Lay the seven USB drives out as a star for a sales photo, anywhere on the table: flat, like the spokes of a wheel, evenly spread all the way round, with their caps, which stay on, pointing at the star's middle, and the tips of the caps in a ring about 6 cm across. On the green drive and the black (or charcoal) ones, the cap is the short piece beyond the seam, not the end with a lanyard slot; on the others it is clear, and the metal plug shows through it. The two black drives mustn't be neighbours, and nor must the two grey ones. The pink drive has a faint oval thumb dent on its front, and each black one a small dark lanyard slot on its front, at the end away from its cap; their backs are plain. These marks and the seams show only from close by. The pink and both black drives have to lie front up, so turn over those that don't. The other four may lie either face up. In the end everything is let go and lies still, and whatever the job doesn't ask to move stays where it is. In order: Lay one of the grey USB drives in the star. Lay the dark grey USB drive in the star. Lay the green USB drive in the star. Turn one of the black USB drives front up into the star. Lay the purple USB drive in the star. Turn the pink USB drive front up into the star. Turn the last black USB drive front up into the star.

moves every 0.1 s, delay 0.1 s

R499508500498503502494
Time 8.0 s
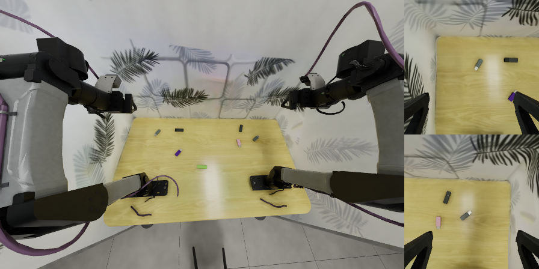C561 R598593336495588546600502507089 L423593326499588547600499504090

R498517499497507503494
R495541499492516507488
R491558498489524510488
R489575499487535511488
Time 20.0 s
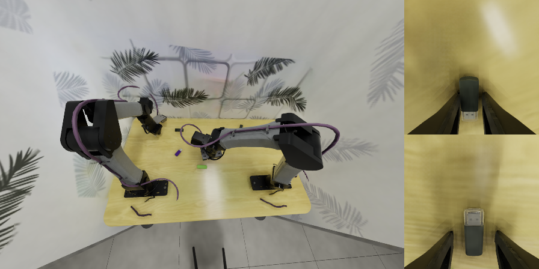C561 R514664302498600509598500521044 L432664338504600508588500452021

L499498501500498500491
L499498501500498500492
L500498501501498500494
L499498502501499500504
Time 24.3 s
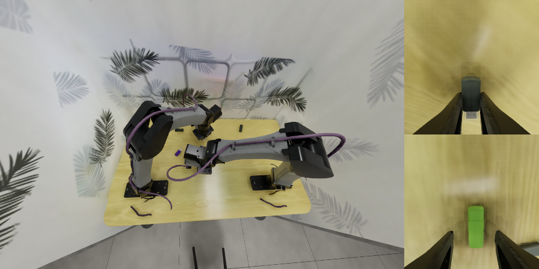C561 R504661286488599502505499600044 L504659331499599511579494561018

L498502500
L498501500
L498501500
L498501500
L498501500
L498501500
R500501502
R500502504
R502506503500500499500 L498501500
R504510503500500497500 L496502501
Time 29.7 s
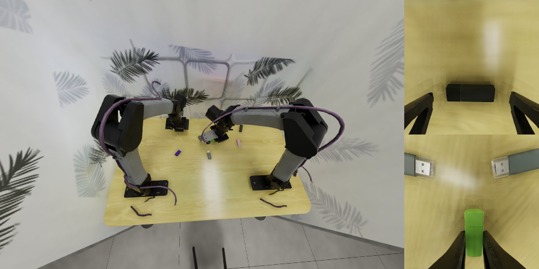C561 R523660327489599502458494590017 L466660345499599513600501501081

R500503496 L504496504501502496500
R501503496 L504496504501502497500
R500503496 L503496504501502497500
R500503496 L503496504501502497500
R501503496 L503496504501502497500
R501503496 L503496504501502497500
R501503496 L503496504501501497500
R501503496 L504496504501501496500
R501503496 L504496504501501496500
R500502496 L504496504501502497500
R500502498 L503496504501501497500
L503496504501501497500
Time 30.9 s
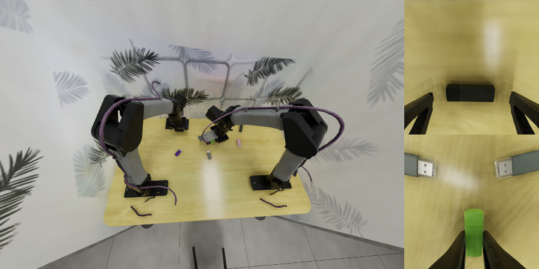C561 R523660326489599501457495590017 L466660345499599513600501501081

L503496504501501497500
L504496504501501496500
L504496504501501496500
L504496504501501496500
L503496504501501497500
L503496504501501497500
L503496504502501497500
L502496504502501497500
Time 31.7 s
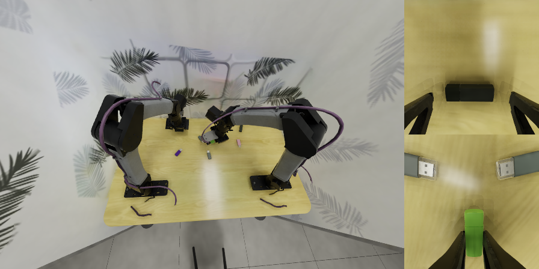C561 R523661326489599500457495590017 L466660345499599513600501501081

L501501504500502498500
L501506502498502499500
R501504498499500499500 L500510501497502500500
R502509497498500497500 L501511500497502500500
R503511497497500497500 L501508501498502499500
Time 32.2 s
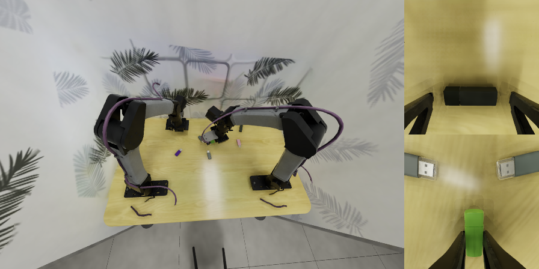C561 R523661326489599500457496590017 L466663344499599510600501500081

R503511497497501497500 L501505502498502499500
R502507497498501498500 L502505502
R502506498498500498500 L502504502
R501502499499500499500 L502502502500501498500
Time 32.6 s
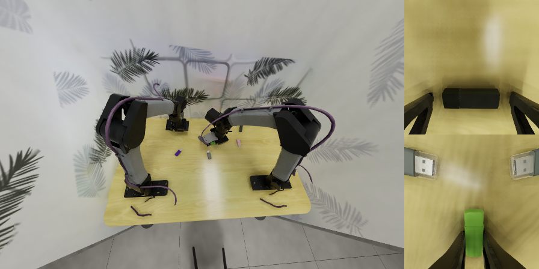C561 R524664325492600497457499590017 L466664344499600509600501500081

R500499500500500500500 L503499503501501498500
R500499499500500500528 L503499503501501498494
R500499499500500500528 L502499503501501498494
R501500498499500499518 L502499503501501498488
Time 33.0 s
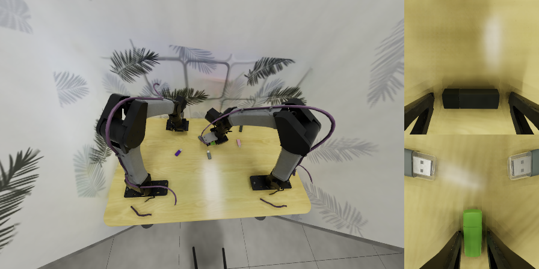C561 R524664325492600497457499590035 L466664344499600509600501500078

R502500498 L502499503501501498488
R502500498 L502499502501501498488
R502500498 L502499502501501498488
R502500498 L502499502500501498488
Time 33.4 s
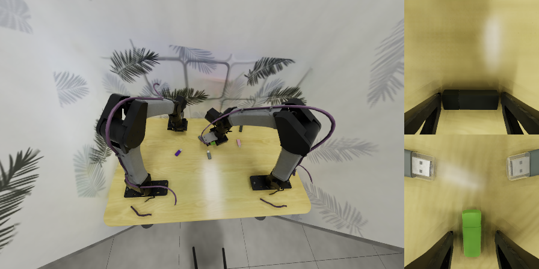C561 R524664325492600498457499590044 L466664344499600509600501500061

R502500498 L502499502500501499488
R502500498 L502499502500501499489
R502500498 L501499502500501499490
L501499502500501499494
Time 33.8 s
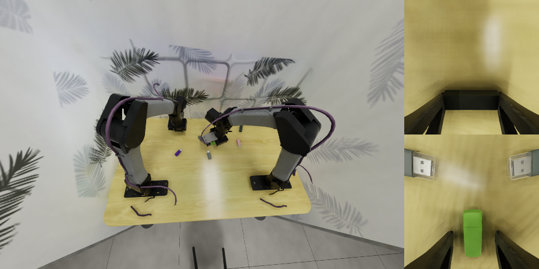C561 R524664325492600497457499590044 L466664344499600509600501500054

L502499502500501499494
R499491500 L502490502500501499494
R499483501 L502481502500501499504
R497469502501501501500 L502465503
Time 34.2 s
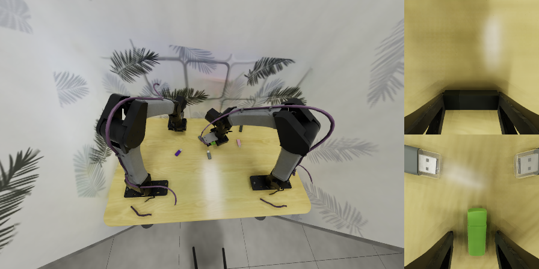C561 R525664324494600495457502590044 L466664344499600509600501500054

R494457503502502503500 L502450503
R486454504502509509535 L503449503503501497500
R479454504501516514535 L503452502504501497500
R467455504497526522518 L508459505509503492500
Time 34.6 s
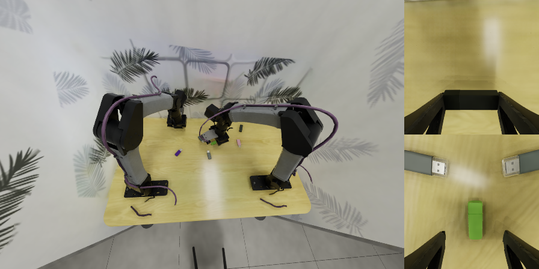C561 R523657324493600494460503592070 L467655345499600509600501500054

R458455506493534528500 L515464509514505488500
R450450507488539533500 L525459517524509480500
R445444509486541537500 L533453523533512474500
R444436508482539538500 L539444527541516470500
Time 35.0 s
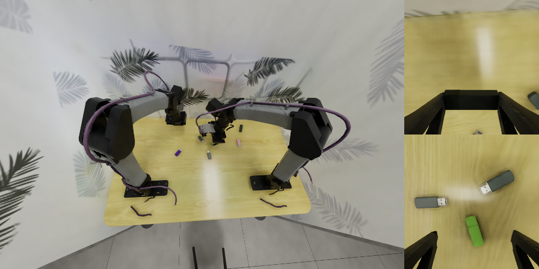C561 R515649323472595489489508599079 L469647346509598520600492496054

R446431507479537538500 L542436530547518468500
R451426504475532537500 L542427525551521468500
R456421502473529537500 L540418520554522469500
R462415498471524535500 L537407507557524472500
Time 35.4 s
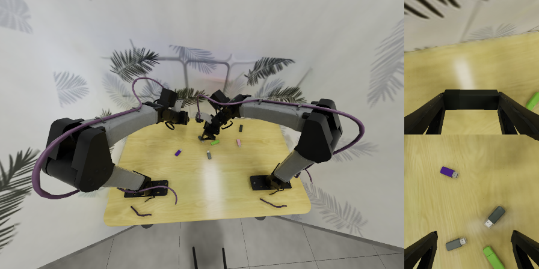C561 R502636324442580486520531593079 L478637347538579548592471476054

R467410495470520534500 L533396497560525474500
R475408490468514532500 L527390482563526476500
R480407487467510531500 L523387469564526479500
R488407483467505528500 L516392452566526482500
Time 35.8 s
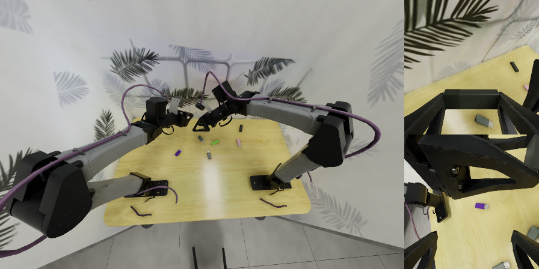C561 R494617322420557479528565571079 L485618343564541566577469444054

R494406480468500526500 L511396438567525485500
R499415478472497522500 L506409430564523488500
R502424478477495518500 L502419427561520491500
R498441480486495514500 L500436439550515494500
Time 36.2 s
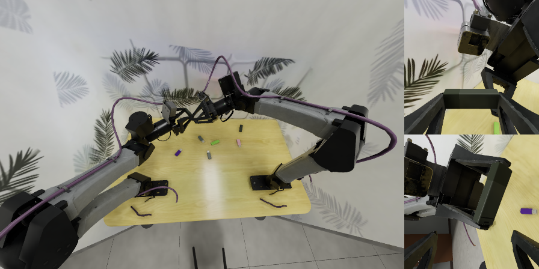C561 R491598317411532468517590541079 L487598326580497559559495420054

R493454482493495512500 L498451451540511496500
R487466485499497510494 L498465468528507497500
R483473485503498509494 L499476480519504498500
R484478488505499508488 L499481486514502499500
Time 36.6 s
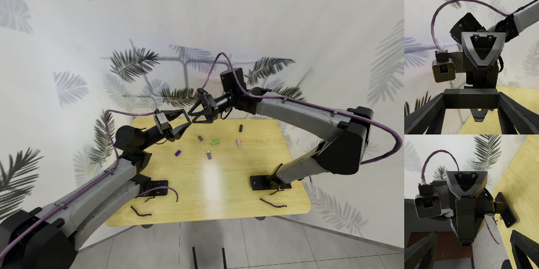C561 R489591313410522461511595528076 L487588314585477546551518416054

R486481492506500508488 L499484489512502499500
R490484498506502507488 L499486490510502499500
R493486501506502507494 L499486491509501499500
R495487502506502506500 L499488492508501499500
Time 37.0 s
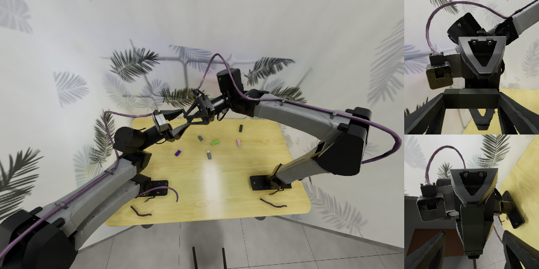C561 R486588310411520459509596527059 L487586313586475545550521416054

R496489502506502506500 L498488492508501500500
R496490502506502505500 L498488492508501500500
R496490502506502506500 L499488492508501499500
R496490502506502505500 L499488493508501499500
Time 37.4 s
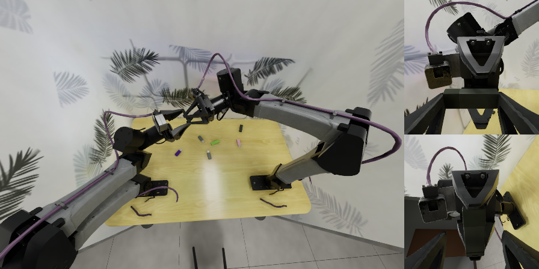C561 R486588310411519459508596527058 L487586313586475544550521416054

R496490502506502505500 L499489493508501499500
R497490501506502505500 L499489493508501499500
R497490501506501505500 L499488492508501499500
R497490501506501505500 L499488492508501499500
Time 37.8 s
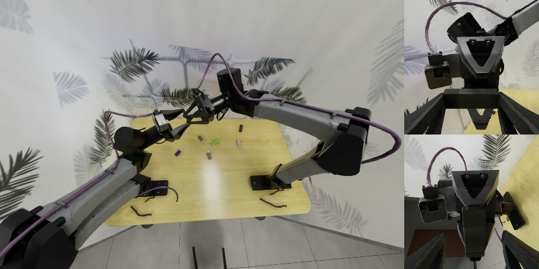C561 R486588310411519460508596527058 L487586313586474544550521416054

R497490501506501505500 L499489492507501499500
R497489501506501505500 L499489492507501499500
R497489501507501506500 L498489492507501499500
R497489501506501505500 L498488492508501499500
R497489501506501505500 L499488492508501500500
R497490501506501505500 L499488492508501500500
R497490501506501505500 L498489492507500499500
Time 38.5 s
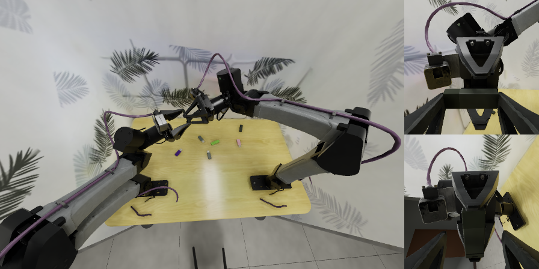C561 R486588310410519460508596527058 L487586313586474544550522416054

R497490501506501505500 L498489492507500499500
R497490501506501505500 L498489493507500499500
R497490501506501505500 L499490494507500500500
R498491500505501505500 L499490494506500500500
R499492500504501504500 L499490494506500500500
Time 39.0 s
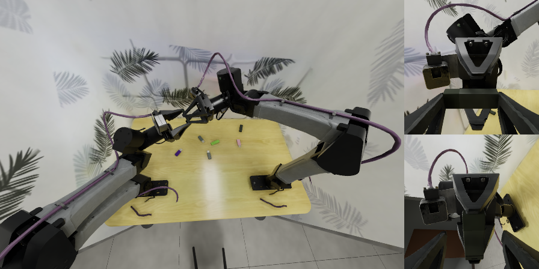C561 R485587311410518461506595530058 L487586313586474544550522416054

R500495499503501502500 L499490494506501499500
R501496499 L499489494507501499500
R502496498 L499489494507501499500
R502496498 L499488493507501499500
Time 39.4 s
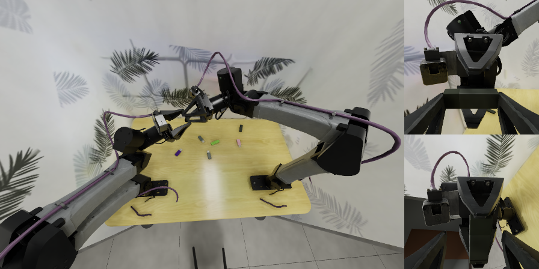C561 R484587311409518462505595532058 L487586313586475544550522416054

R502496498 L499487493508501499500
R502496498 L499488493507501499500
R502497499500500501500 L498488493507501499500
R503499500499500501500 L498488493507501499500
R503502502497500501500 L499488493507501499500
R503505503494499501500 L499487493507501499500
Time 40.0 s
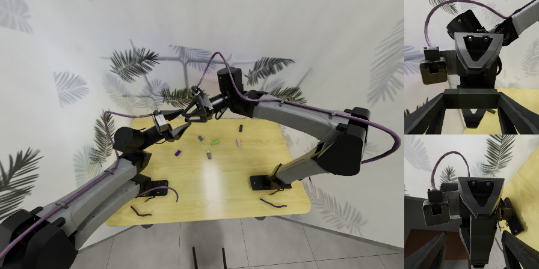C561 R484587311409517462505595532058 L487586313586475544550522416054

R504505503494499501500 L499487493508501499500
R503504503495498502500 L499488493507501499500
R503503503496499501500 L499487493507501499500
R502502503497499501500 L499487492508501499500
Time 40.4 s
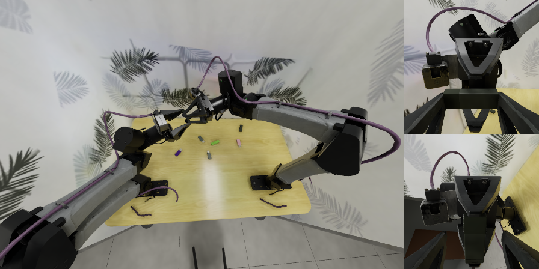C561 R485588311409515461504596529058 L487586313586475544550522416054

R502502502497499500500 L499487492508501499500
R502503502497499500500 L499487493507501499500
R502504502497499499500 L499487493507501499500
R502504502497499499500 L499487492507501499500
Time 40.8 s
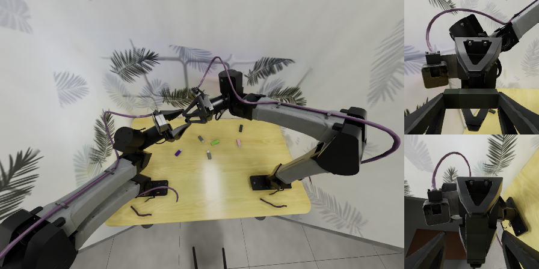C561 R485587311409514461503596528058 L487586313586475544550522416054

R502504502497499499500 L499487493507501499500
R502504502 L499487493507501499500
R502504502 L499488493507501499500
R502504502 L499488493507500499500
R502504502 L499488493507501499500
R502504502 L499488493507501499500
R501503501 L499488493507501499500
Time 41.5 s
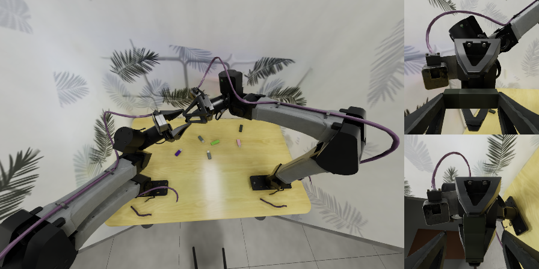C561 R485588312409514460503596527058 L487586313586475544550522416054

R501502500 L499488493507501499500
L499488493507500499500
L499488493507500499500
L499490494506500499500
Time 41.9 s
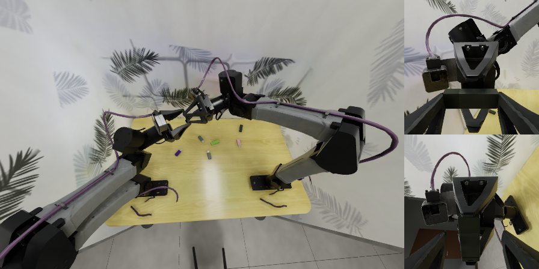C561 R485588312409514460503597526058 L487586313586474544550523416054

L499493496505500499500
L500494497504500500500
L500495497503500500500
L500496497
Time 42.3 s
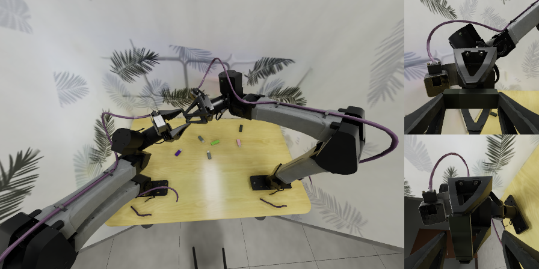C561 R485588312409514460503597526058 L487584312586472543550525417054

L500496498
L500496498
L500496498
L500496498
R500499499 L500497498
R500498499501500500500 L500497498
R499496497503500500500 L500497498
R499493496504500499500 L500497498
R499492496505500499500 L500497498
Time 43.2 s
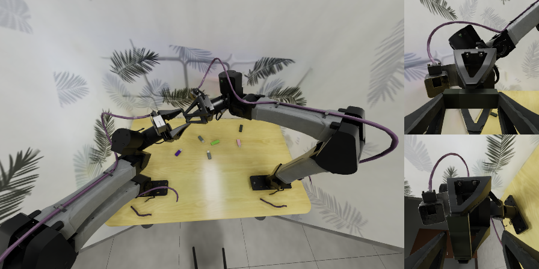C561 R485589312410514460503597526058 L487584312586472543550525417054

R499489497505501500500 L500497498
R498488498505501501500 L500497498
R498489498505501501500 L500497498
R498488498505501502500 L500497499
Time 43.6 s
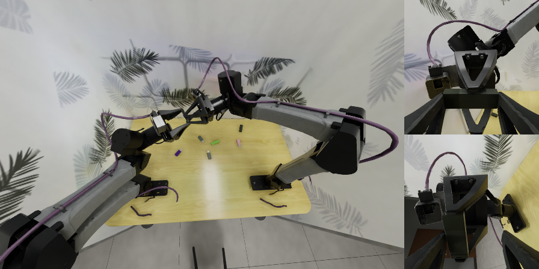C561 R486589311410516460505596527058 L487584312586472543550525417054

R498487498504501502500 L500498499
R498487497504501502500 L500498499
R498487497504501502500 L500498499
R498487497504501502500 L500498499
R498487497504500502500 L500498499
R498487497504500502500 L500498499
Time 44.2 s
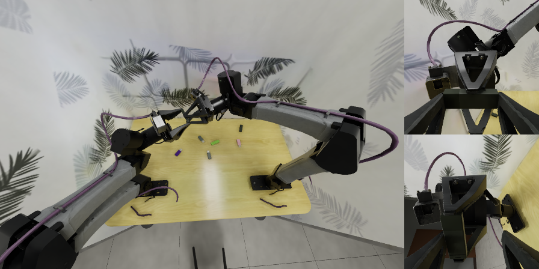C561 R485590312410516460505596527058 L487584312586472543550526417054

R499487498504500502500 L500498499
R499489498503501502500
R499490498503501501500
R500490498503501501500
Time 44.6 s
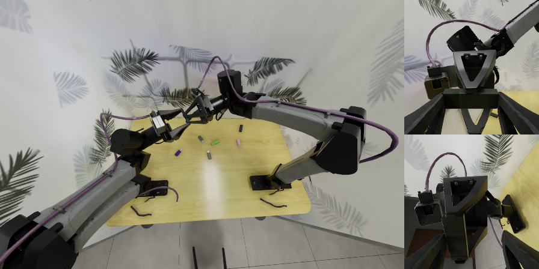C561 R485589311410516460505596528058 L487583311586471542550527417054

R500490498503500501500
R500490498503500502500
R500489498503500502500
R500489498503500502500
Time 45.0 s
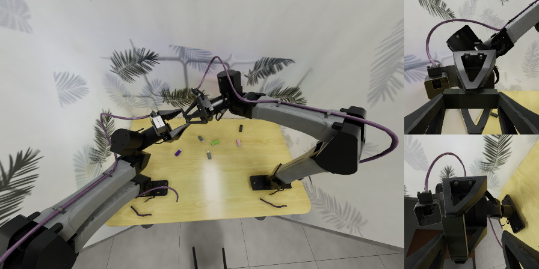C561 R485589311410517460506596528058 L487584311586472543550526417054

R500489498503500502500
R500490498503500502500
R500489498503500502500
R500489498503500502500
R500489498503500502500
R500489498503500502500
R500489498503500502500
R500490498503500502500
R500492498
R501495498
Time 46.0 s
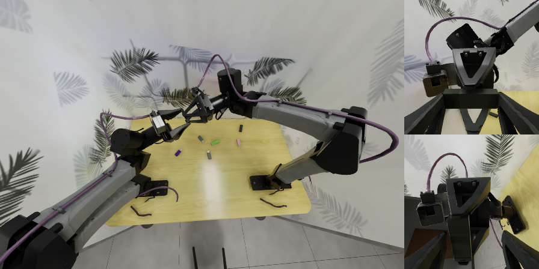C561 R485588311410516460504596529058 L487583311586472542550526417054

R501496499
R501497499
R501496499501501500494
R501496499501501500494
R501496499501500500488
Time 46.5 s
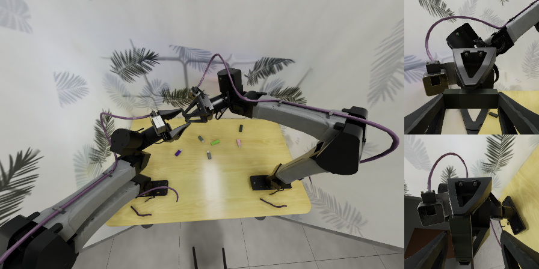C561 R485587311410517461505595530054 L487583311586472542550526417054

R501496498501500501488
R501496498501500501488
R501497498501500501488
R501497499501500501488
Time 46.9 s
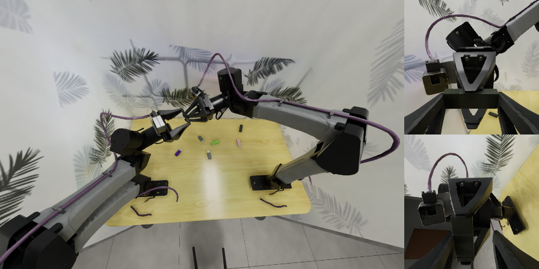C561 R485587311410517461504595530037 L487584311586472542549526417054

R500499499500500500488
R500500500500500500488 L500498500
R500501500500500500488 L500497500
R500503500499501499489 L500497500
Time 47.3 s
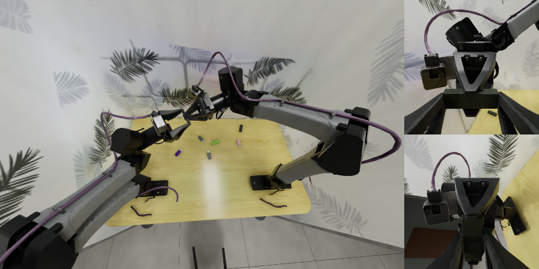C561 R485586311410516460503595531020 L487584311586473543549525417054

R500504500499501499492 L500497500
R500504501499501499494 L500497499
R500504500499501499494 L500497499
R500504501499501499504 L500497500
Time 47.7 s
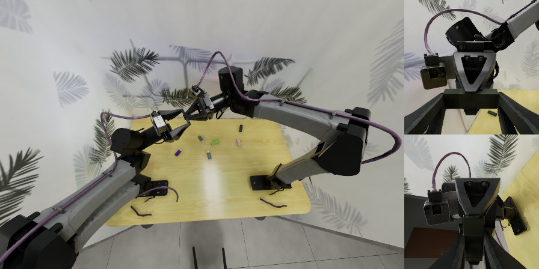C561 R485585311410516460503595531018 L487584311586473543549526417054

R500504500 L499497500
R500504501 L499497500
R500504501 L500496499
R500504501 L500497500
R500504501 L500497500
R500504501 L500497500
R500504501 L500497500
R500504500 L500497500
R500503500 L499497500
R500503500 L499497499
R500503499 L499497499
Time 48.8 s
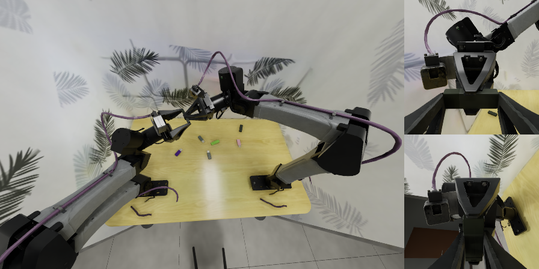C561 R485585311409516461503595531018 L487584312586473543549526417054

R500503499 L499497499
R500503499 L499497499
R500504499 L499497499
R501503499 L499497499
R500503499 L499497499
R500503499 L500497499
R500504499 L500497499
R501504500 L499497499
R500504500 L499497500
R500504499 L499497500
R500504499 L500497499
R501504500 L500497499
R501504500 L500498499
R501504499 L499497500501500499527
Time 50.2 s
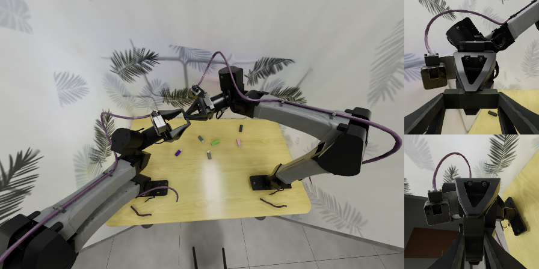C561 R485585311409516461503595531018 L487584312586472543549526417054

R500504500 L499497500501500499527
R500503500 L500499500501500499517
R501501499 L500504501
R501501499 L501506502497500501500
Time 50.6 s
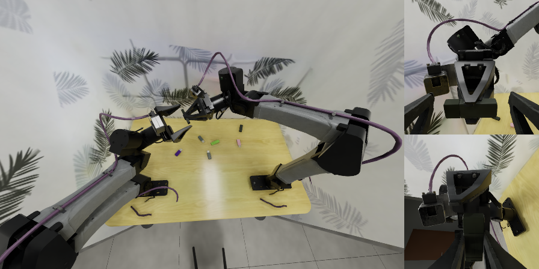C561 R485586311409516462504595531018 L487582311586469541550529418079

R501501498 L501508503496500501500
R506501501 L496510501495500501500
R510500503 L491512499495500501500
R517501506 L486515497494500501500
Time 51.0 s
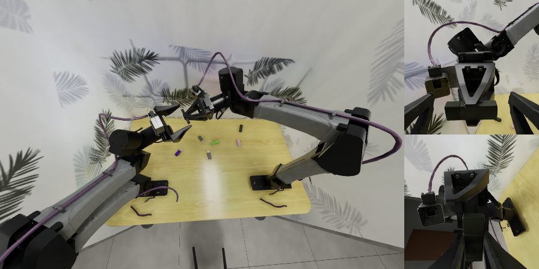C561 R485586311409516462504595531018 L486581311585468541551530419079

R522500507500499499500 L484522495492501502500
R517514507504502495500 L491533507482501502494
R509528504507504492500 L499539519474500502494
R503554503513506483500 L508555536460497504488
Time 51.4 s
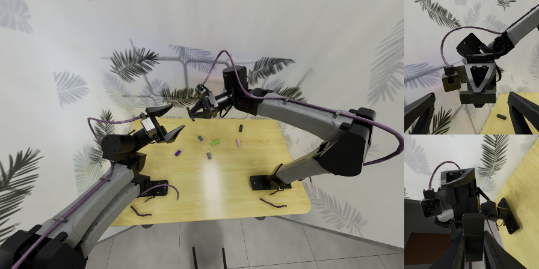C561 R489588315408519465508594532018 L481581310584468544553530421076

R501576504518509476500 L512570550449492507488
R508592502524507468500 L512584550443487512488
R517603503528505462500 L510597544441484518488
R533604502531499456500 L503609527440483526488
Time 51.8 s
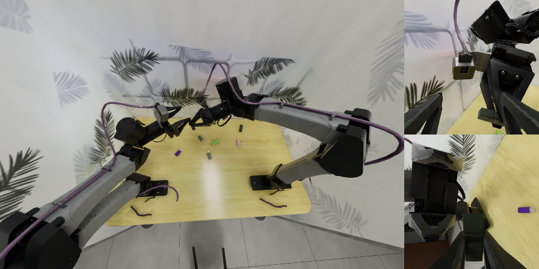C561 R489603315411539476526586544018 L485591321583487555556505417061

R545604501532494452500 L497612511442484532488
R561598497531487448500 L487611489445486539493
R572592494530481445500 L478610471447488544500
R574576494526478448500 L465602452449492550500
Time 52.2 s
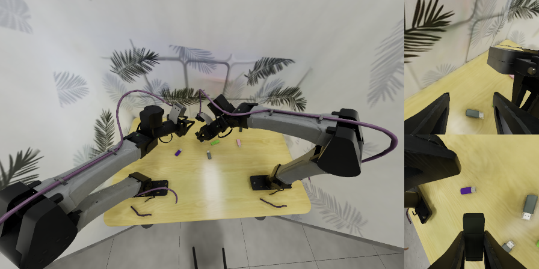C561 R501633314441580494555546570018 L488619330568543559571479433046

R572563494521476452500 L455593440451495554500
R556550497514481464500 L449578436458499552500
R542542498508486474500 L446565435463501548500
R527537498504491483500 L452553445472502537500
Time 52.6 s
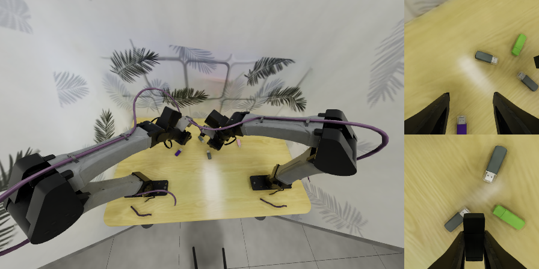C561 R518650312477597506550507586018 L481642320536586535581489443046

R517533498501495489500 L461544458479502527500
R509526498500497494500 L473537470486501517500
R505521499499498496500 L480535476489501512500
R504514498498498497500 L484531478491501509500
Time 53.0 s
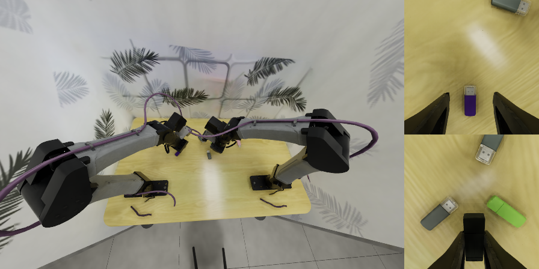C561 R522657313486599508547499588018 L474652312516596521582499443046

R504511497498498497500 L488526482492501506500
R506510496497499496500 L490519484493501505500
R507510495497499496500 L491515484493501504500
R508510494497499495500 L490513482493501505500
